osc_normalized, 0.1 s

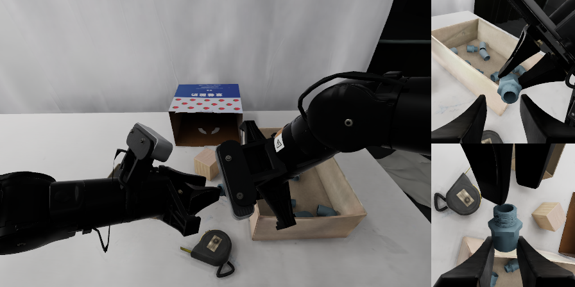R 217 -69 184, 33 37 -87, 85 27 44, 23. L 196 -6 202, 46 -79 -40, -77 -58 25, 34. Camera -33 -29 482, 77 1 -63, 1 -100 -1

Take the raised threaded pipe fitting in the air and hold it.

[0.000, 0.000, 0.000, 0.000, 0.000, 0.000, 1.00, 0.000, 0.000, 0.000, 0.000, 0.000, 0.000, 0.31]
